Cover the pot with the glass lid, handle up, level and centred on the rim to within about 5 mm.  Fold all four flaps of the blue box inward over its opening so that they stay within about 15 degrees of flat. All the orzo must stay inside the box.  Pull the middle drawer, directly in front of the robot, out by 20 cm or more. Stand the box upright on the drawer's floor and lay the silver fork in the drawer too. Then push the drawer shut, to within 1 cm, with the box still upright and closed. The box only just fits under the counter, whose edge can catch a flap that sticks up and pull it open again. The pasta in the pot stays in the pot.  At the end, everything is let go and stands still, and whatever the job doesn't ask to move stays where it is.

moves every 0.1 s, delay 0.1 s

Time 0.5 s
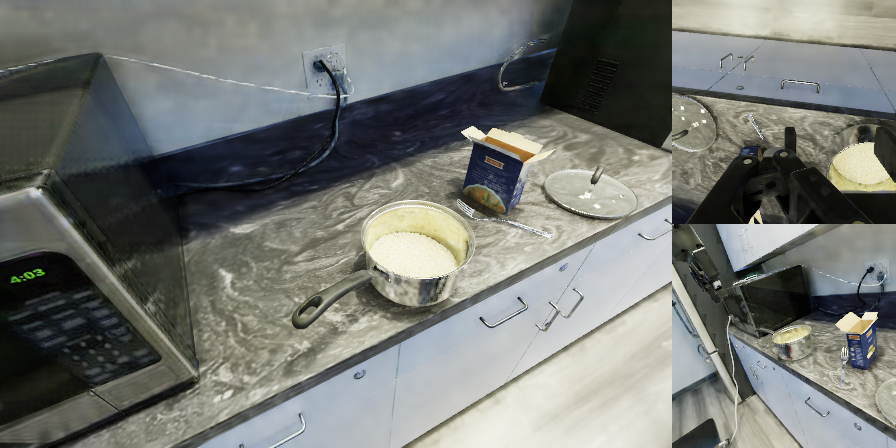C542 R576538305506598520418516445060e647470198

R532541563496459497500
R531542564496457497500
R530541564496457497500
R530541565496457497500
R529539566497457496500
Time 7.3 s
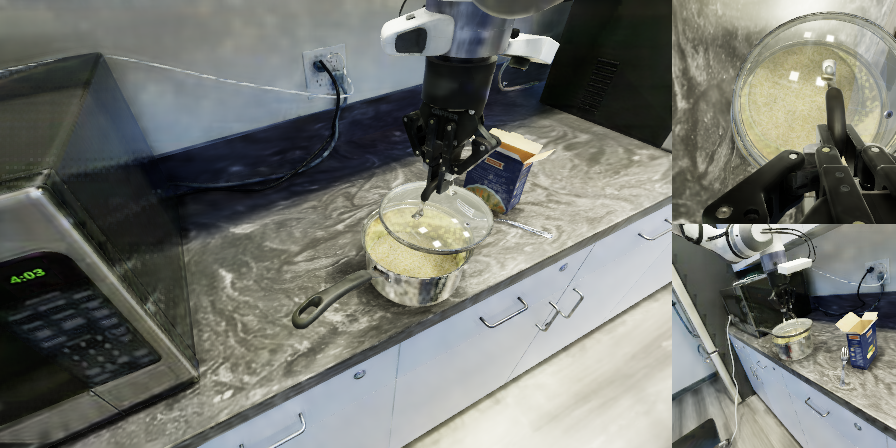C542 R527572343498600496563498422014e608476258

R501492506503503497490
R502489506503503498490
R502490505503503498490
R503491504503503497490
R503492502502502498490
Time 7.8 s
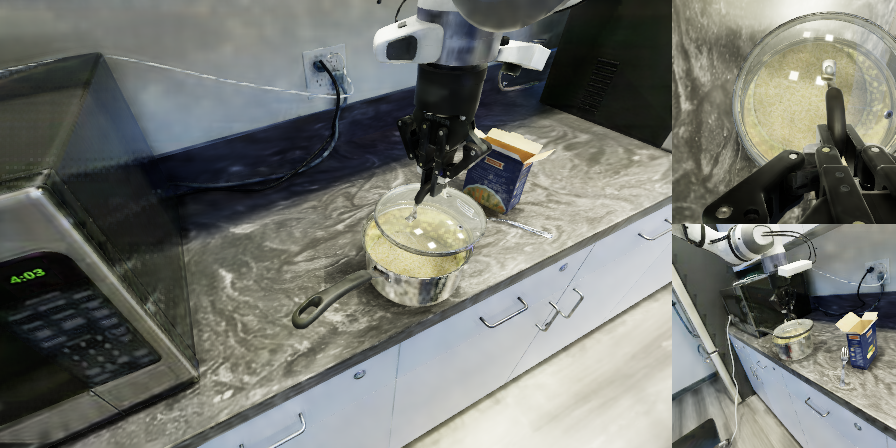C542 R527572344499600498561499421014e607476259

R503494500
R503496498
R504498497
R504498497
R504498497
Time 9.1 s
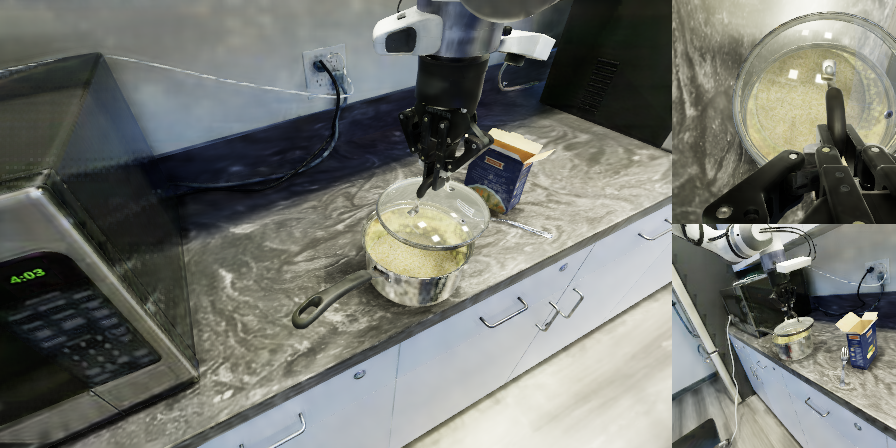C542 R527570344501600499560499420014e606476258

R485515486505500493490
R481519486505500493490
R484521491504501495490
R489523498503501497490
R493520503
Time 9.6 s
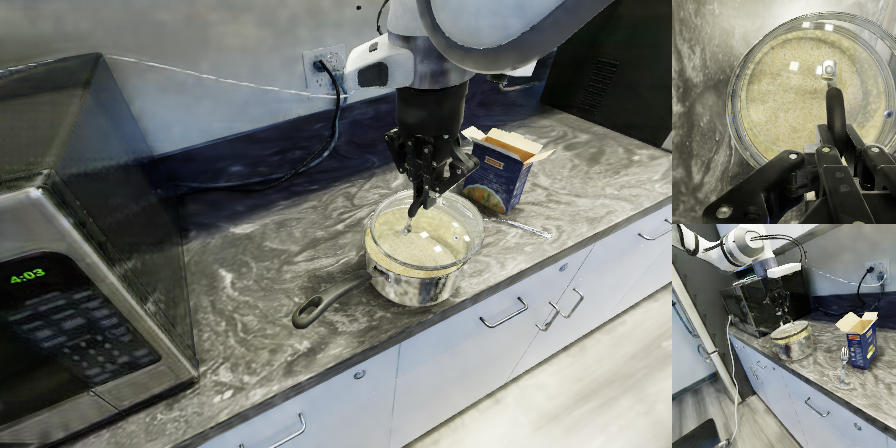C542 R523576338510599504561497420014e604477257

R494517506
R492512505
R490510503
R491510502500500503490
R491511502499500504490
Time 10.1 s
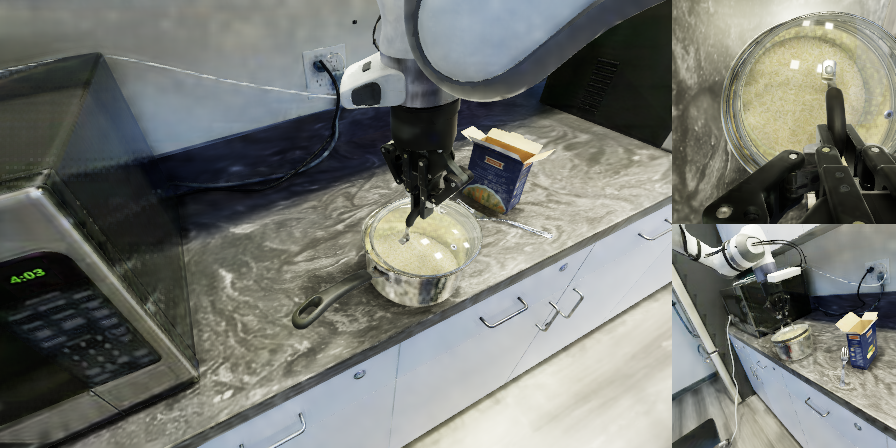C542 R523578338510599505560498420014e603478258

R493513503498500506490
R494515504496500508490
R495516504495500509490
R496516504494499509490
R496514502496499507490
R495511501497499506490
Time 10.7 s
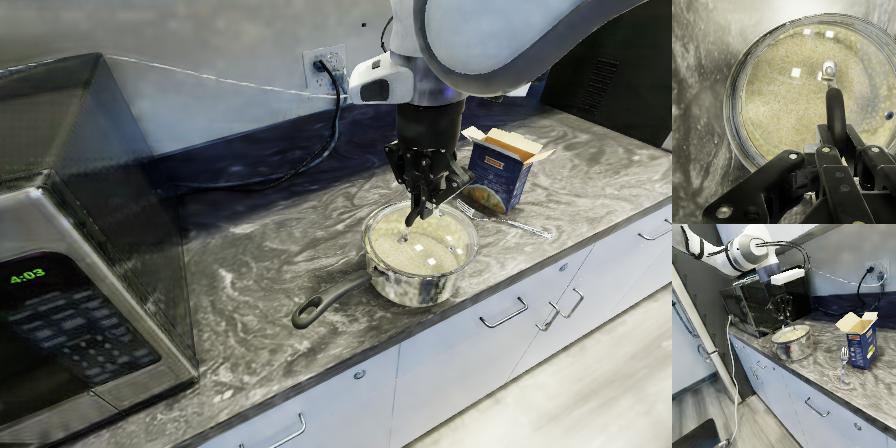C542 R523579339504600501559498419014e603478258

R494510500498498505490
R494510500498498504490
R494510500499498504490
R494510500499498504490
R494510500499498504490
R494510500499498504490
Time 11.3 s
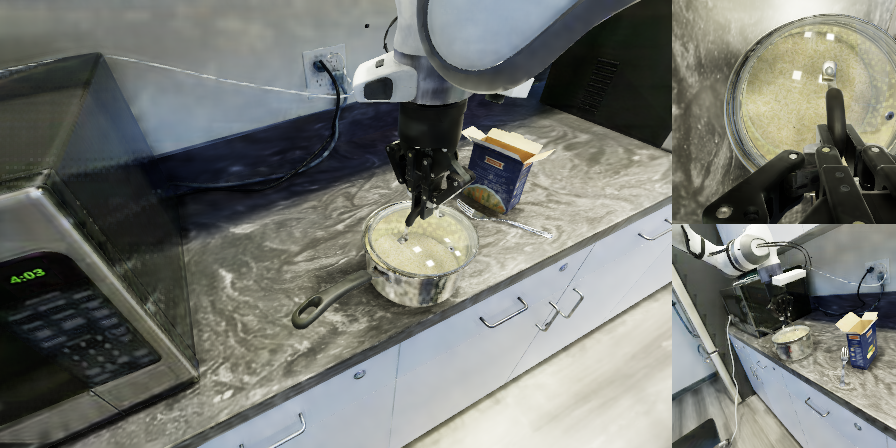C542 R523579339503600500559498420014e604478259

R496509500499499503490
R498508499
R499508499
R499507499
R500507499
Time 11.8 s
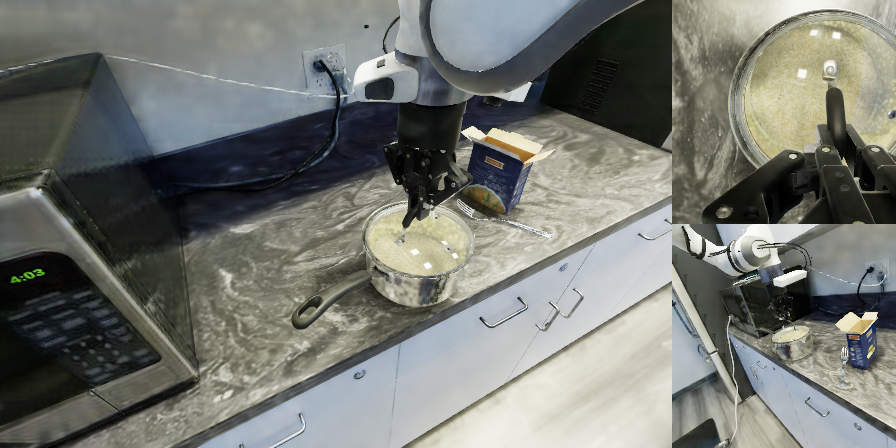C542 R522580340500600500560500420014e604478259

R500507499
R500506499
R500506499
R500506499
R500506499
R500506499
R500506499
R500506499
R500506499
R500506499
R500503499
R500500500
R499499501
R498498502
R497499502
R497499503
R497501502
R498503502
R498504501
R499506501
R499507500
R500507500
R500506500
R500506500
R500506500
R500506500
R500506500
R500506500
R500506500
R500506500
R500506500
R500506500
R500506500
R500506500
R500506500
R500506500
R500506500
R500504500499500500514
R500503500499500500512
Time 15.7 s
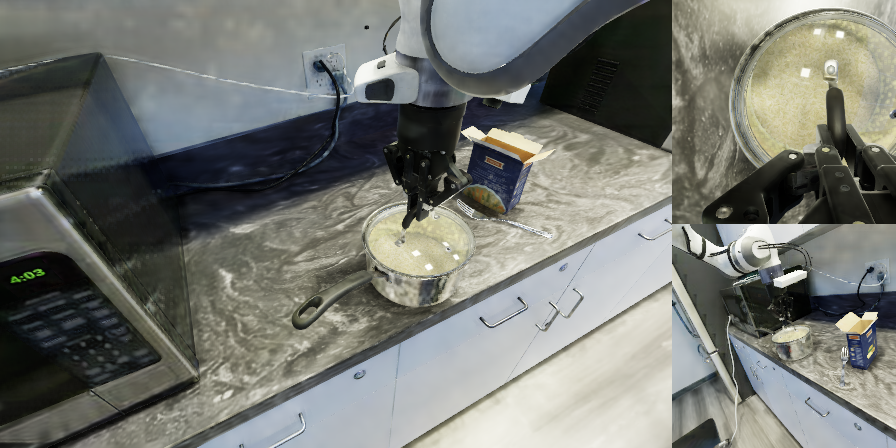C542 R522580340500600500560500420014e604478259

R500502500499500500512
R499499500500500499505
R498495502
R497492503
R497492503
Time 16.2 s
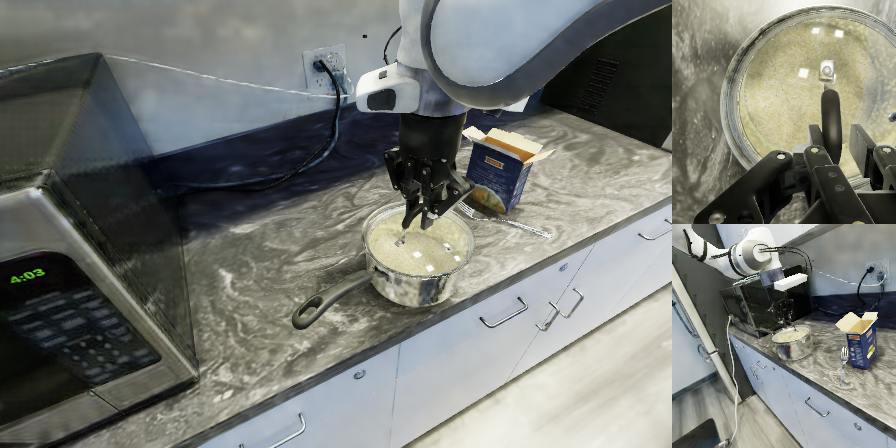C542 R522583339500600499560499420027e604478260

R498492504
R498492504
R498493503
R500494502
R501497501
R502499500
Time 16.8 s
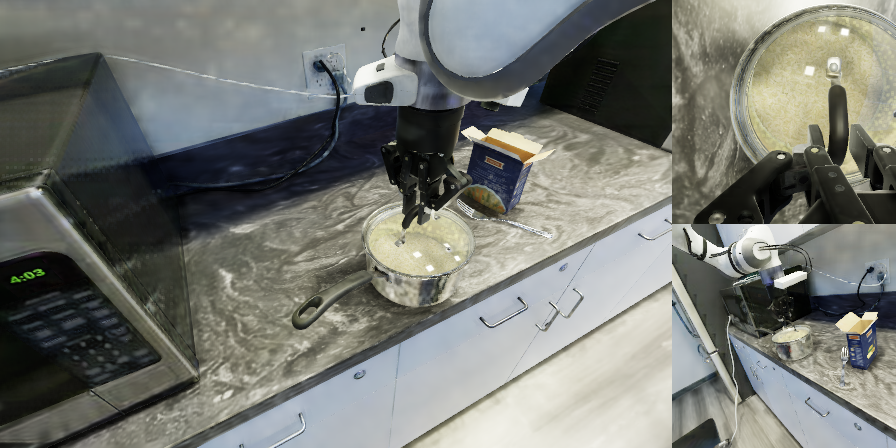C542 R521581340499600500560500420027e604478260

R503500499
R503500499
hold
hold
hold
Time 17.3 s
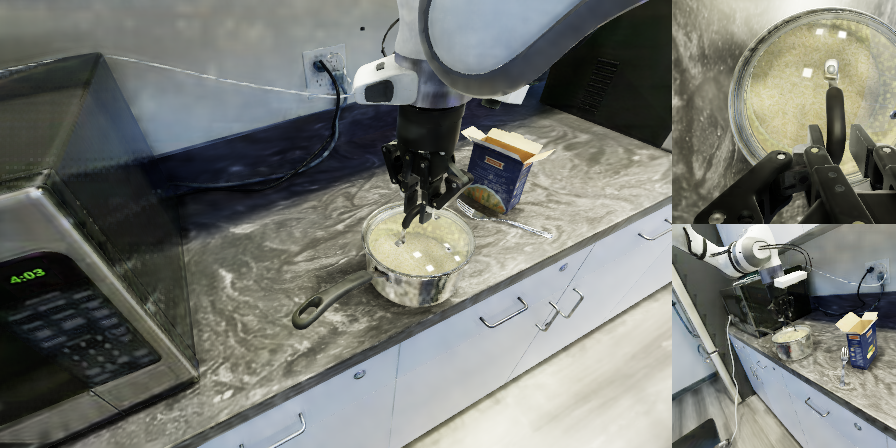C542 R522580340501600499561499421027e604478260

hold
R498500502
R496500504
R495501505
R495502506
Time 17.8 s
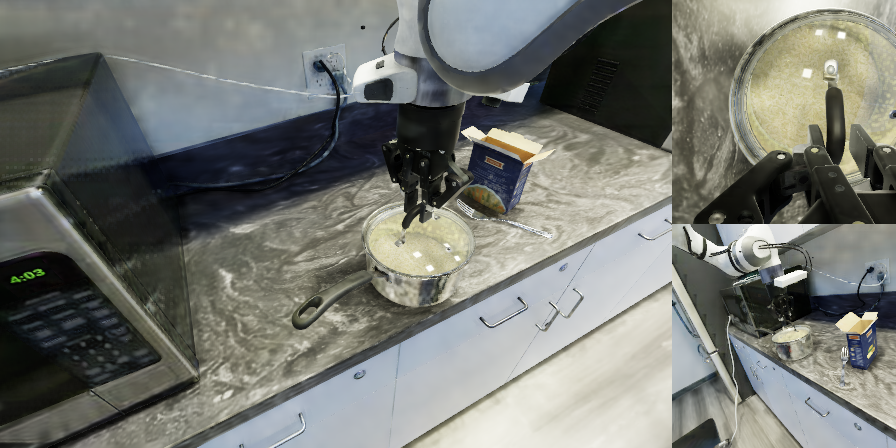C542 R522580340501600500560499420027e604478260

R495503506
R495503506
R495503506
R496503505
R496503505
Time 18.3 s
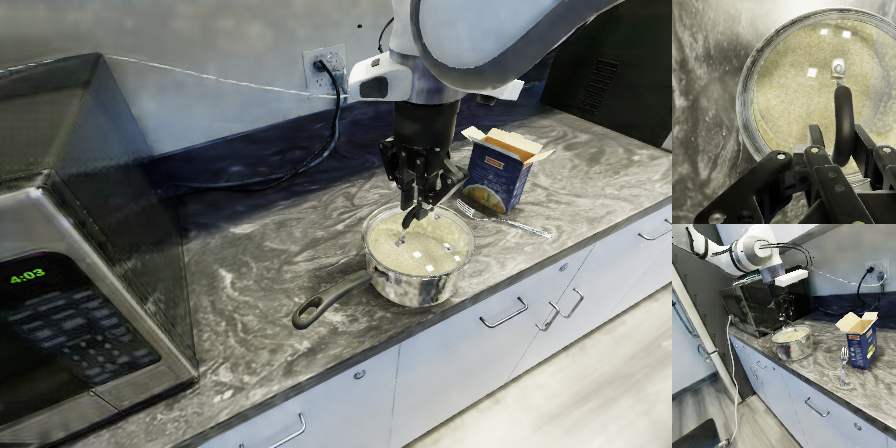C542 R521580341501600499560499420027e603479261

R496503505
R496503505
R496503505
R498503502
R500503500
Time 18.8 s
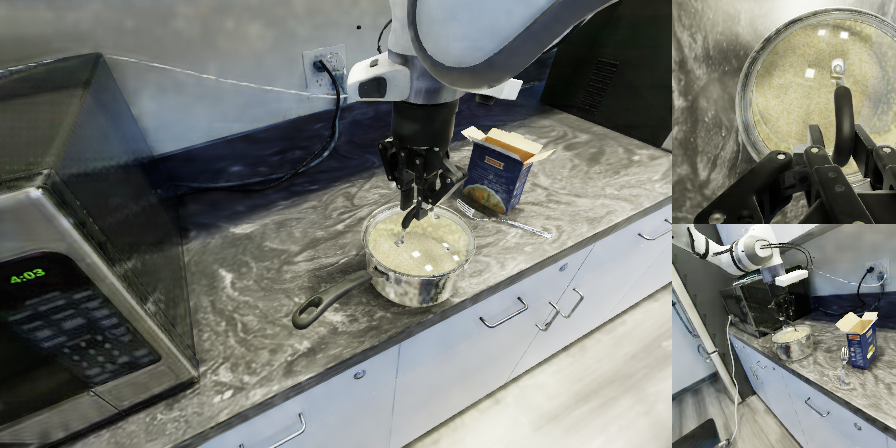C542 R521580341501600499560498420027e603479261

R502502498
R503501496
R503501496
R503501496
R503501496
R503501496
R503501497
R502500497
R502499498
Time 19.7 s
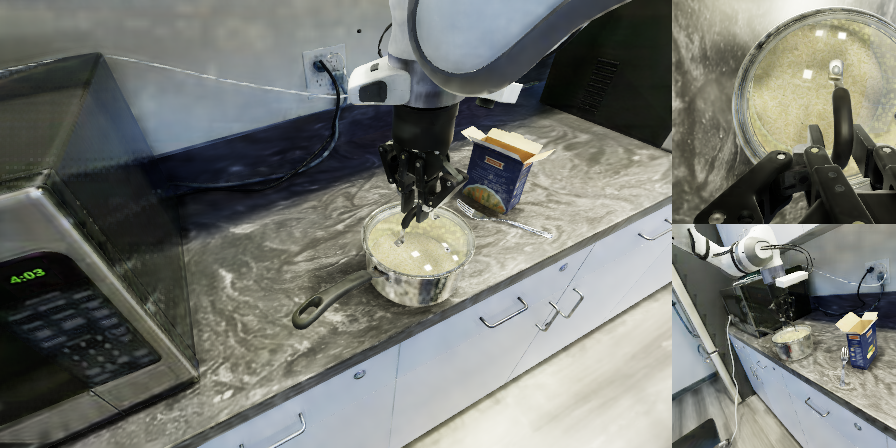C542 R521581341501600499560498420027e603479261

R501498498
R501498499
hold
hold
hold
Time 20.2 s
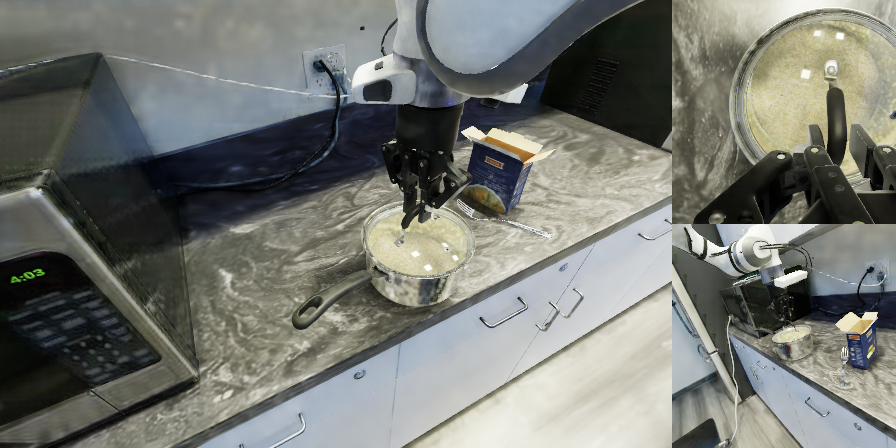C542 R522580340501600500560499420027e603479260

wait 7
R497501503
R495501505
R494501506
R493500508
R492501509
R492501509
R493501509
R494501508
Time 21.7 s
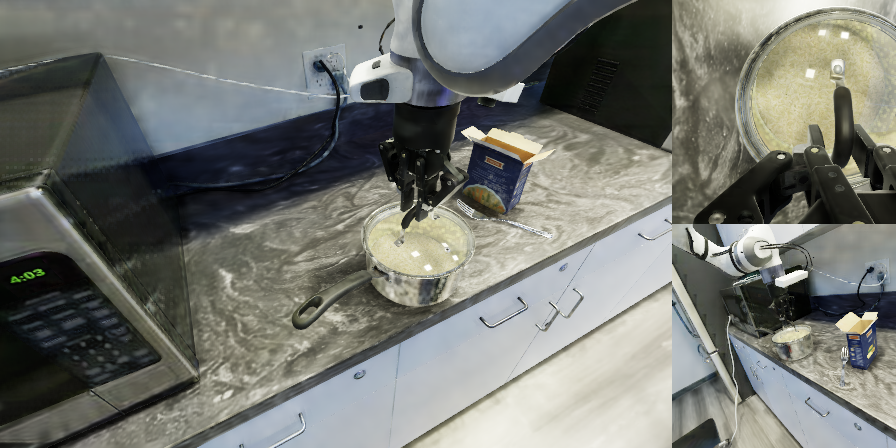C542 R520580341500600500560500420027e603479261

R495501507
R495501507
R495501506
R496501506
R497501505
R498501504
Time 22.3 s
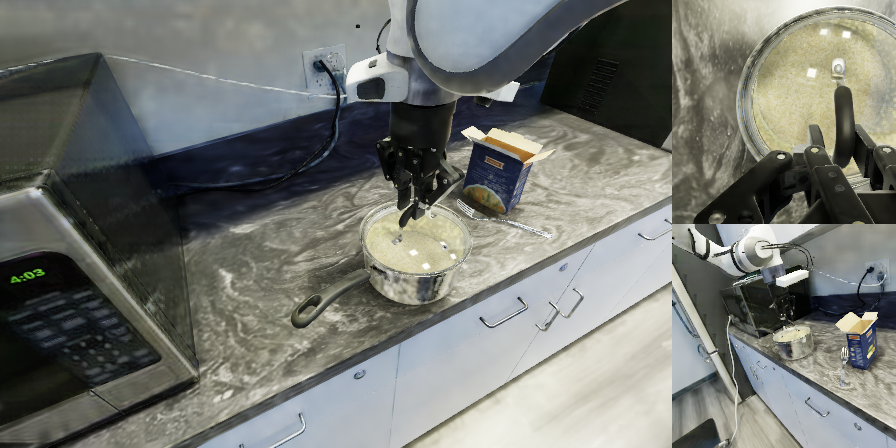C542 R519580342500600500560500420027e602480261

R499500502
hold
hold
hold
R502500499
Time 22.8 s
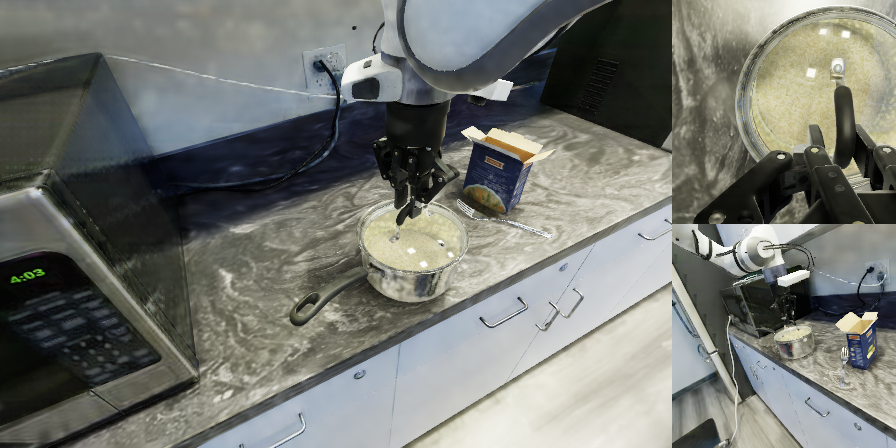C542 R519581343501600500560499420027e601481263

R502499499
R502499499
R502499499
R502499499
R502500499
R503500498500499500500
R503500496500497500500
R504500496500497500500
R504500495500496500500
R504500495499496501500
R504500495499497501500
R504500494
R503500494
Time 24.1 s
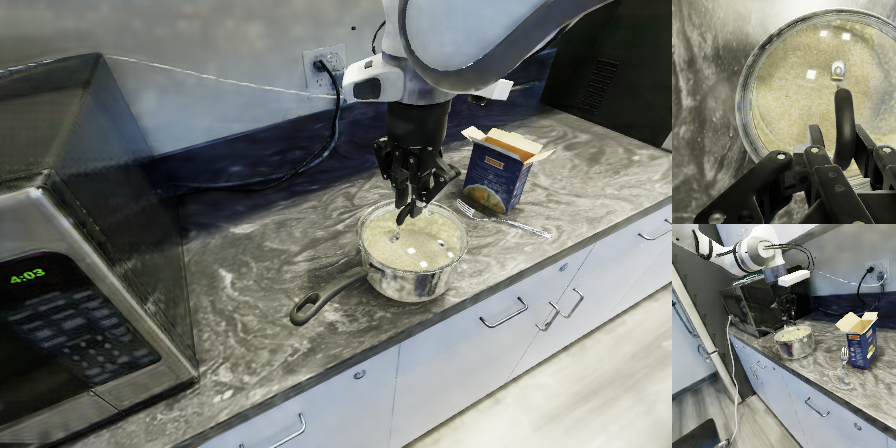C542 R519581344501600500561499421027e602481263

R502499493
R501498494
R500498496
R499498498
hold
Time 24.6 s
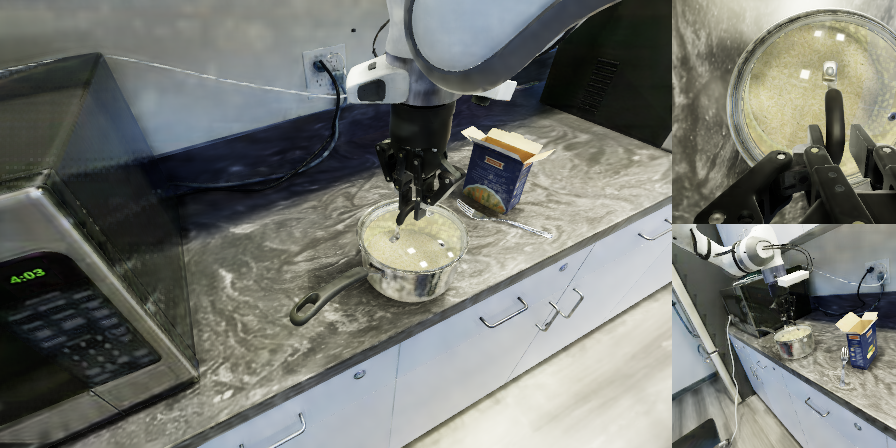C542 R520580342501600499563499422027e602480262

R498501501
R498502501
R499502501
R499501501
hold
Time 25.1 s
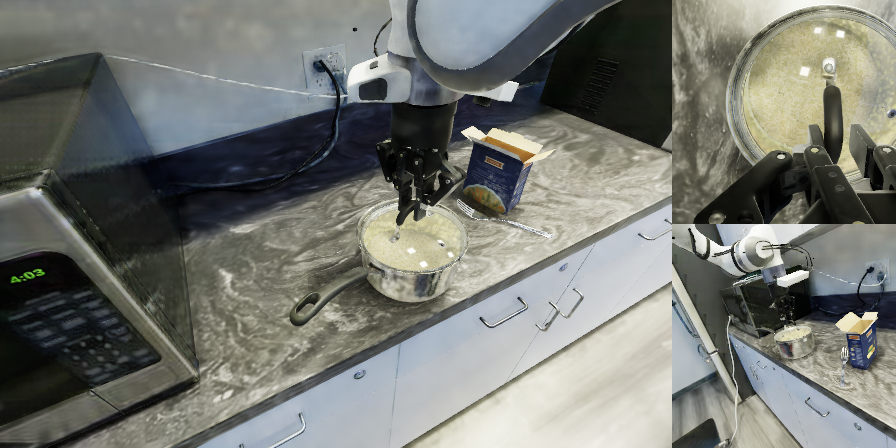C542 R520581341500600499563499422027e603480262

hold
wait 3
R499500501500500500474
R499500501500500500474
R499500501500500500477
R500501501500500499486
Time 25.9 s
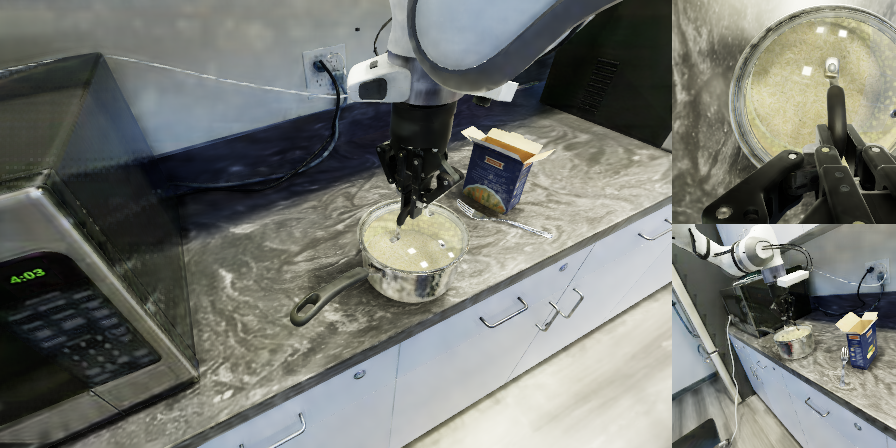C542 R520581342500600499563500422015e602480261

R500501501500500499486
R500501501500500499486
R500496500
R500491500
R500489500503500495490
R499487499506500492490
R498486499509500489490
R497486499510501487490
R498488500508502490490
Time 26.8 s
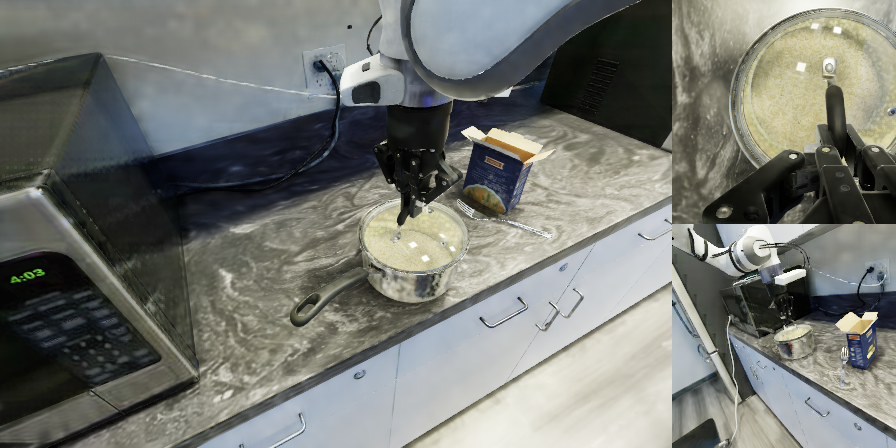C542 R519579341507600504564499424014e602480261

R499490502505502493490
R502492504503503496490
R502493504502503497490
R502493504502503497490
R502493504502502497490
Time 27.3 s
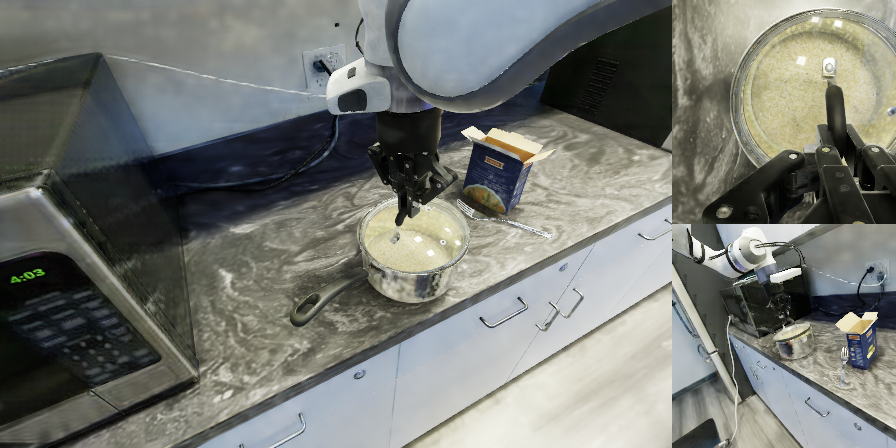C542 R519579340510599507564499423014e600480260

R501493503502502497490
R500495502
R499498501
hold
hold
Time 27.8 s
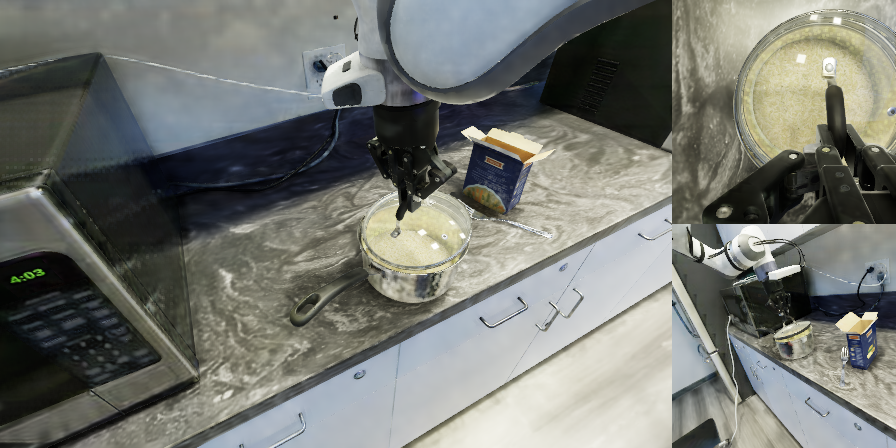C542 R519577341513599509563499422014e600480260

hold
hold
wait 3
R501501498502500501490
R501503497503500501490
R501504497503500501490
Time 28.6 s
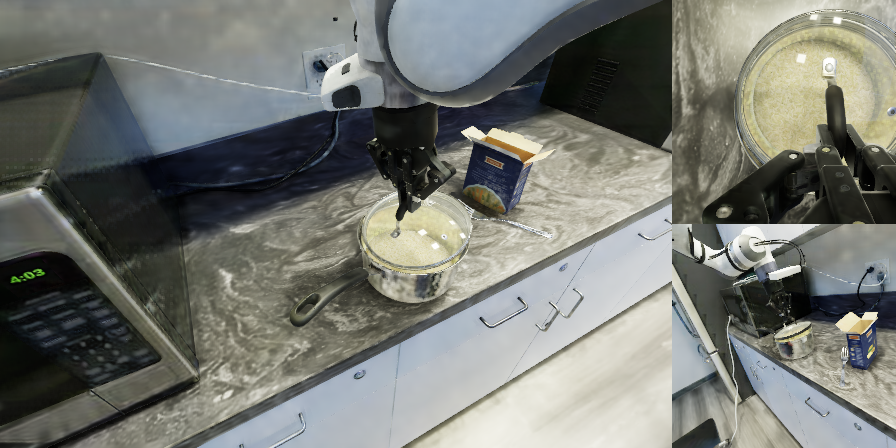C542 R519577342514599509562499422014e599481260

R500506496503500502490
R499505496502500502490
R498504496
R497503496
R497503496
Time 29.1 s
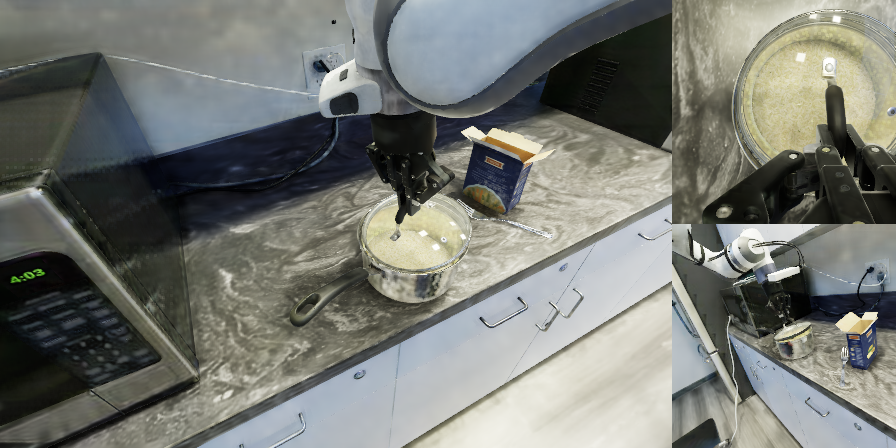C542 R519578341514598510562499422014e599481260

R497503496502499503490
R497503496501499503490
R498505497500499504490
R500506498499500505490
R501507499498500507490
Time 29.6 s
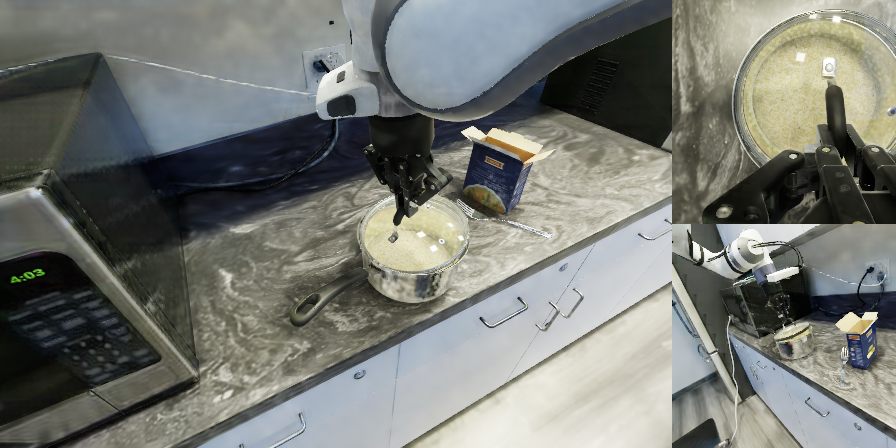C542 R518578340514599510563500422014e599481260

R502509499496500508490
R504510499495499509490
R504510499494498510490
R504510498494498510490
R503509497495498510490
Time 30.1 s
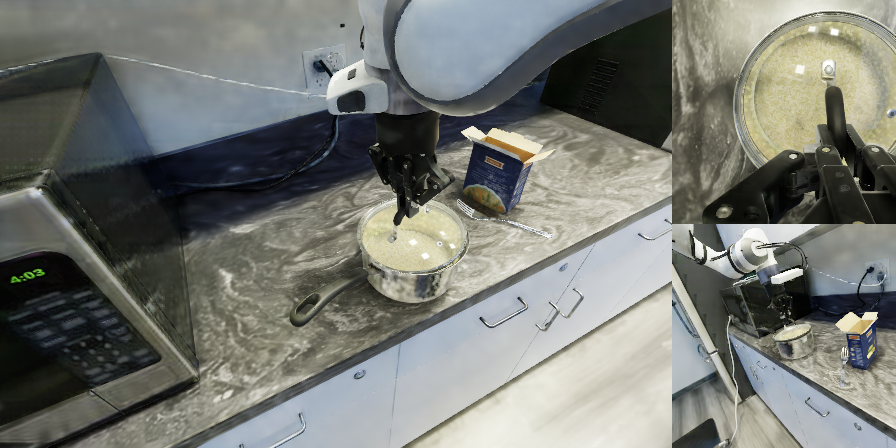C542 R519580342507600505561499421014e600481261

R502508496496498509490
R501507495497498508490
R500505495498498506490
R500504495498498505490
R500504495499498505490
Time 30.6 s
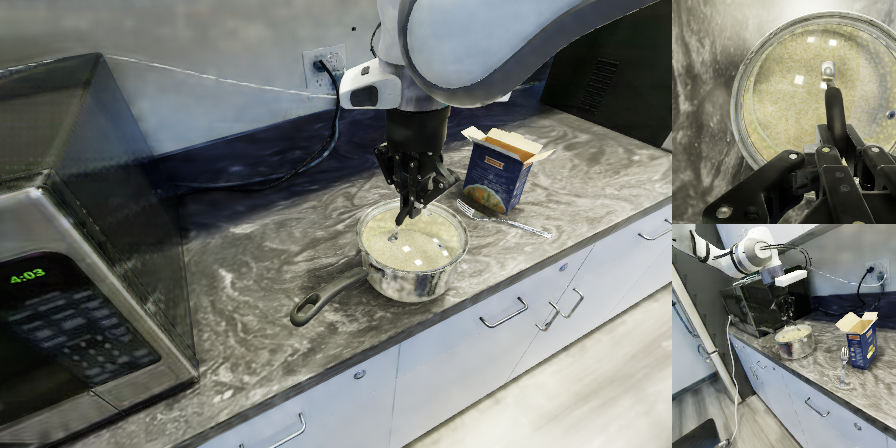C542 R520581342504600503561500421014e601480261

R500504495499498505490
R500504495499498505490
R500504495499498505490
R500504495499498505490
R500503495499498504490
R500502495499498502490
R501502496
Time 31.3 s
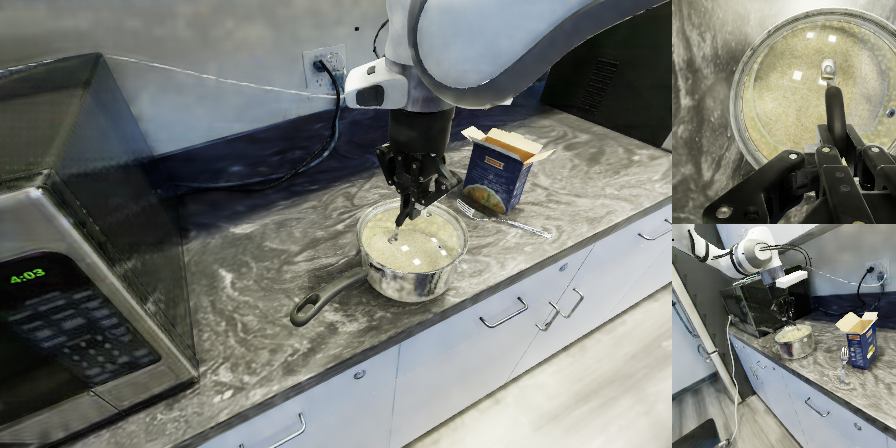C542 R520581342500600503563502422014e603479261

R501502497
R501502497
R501502497
R501502497
R501502498
R501502498
R501502498
R501502498
R501502498
R501502498
R501502498499500500540
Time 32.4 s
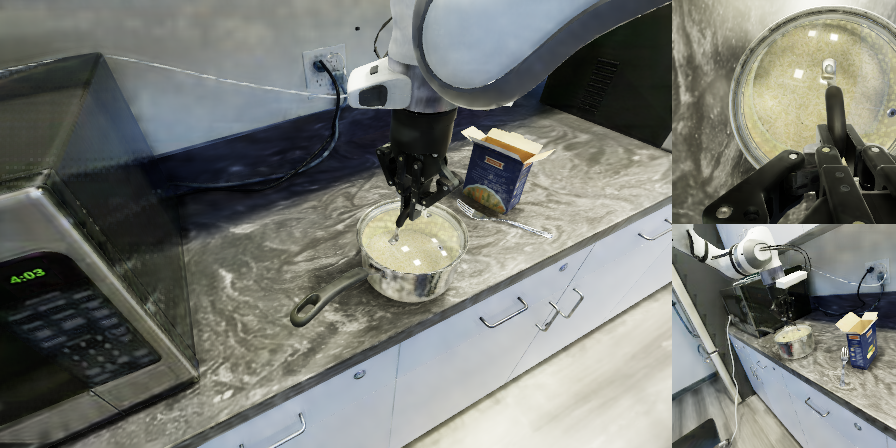C542 R520581342500600503563502422014e603479261

R501501498499500500540
R504494496499501500540
R506483500501501500540
R520473498503503501540
R533468493504504502540
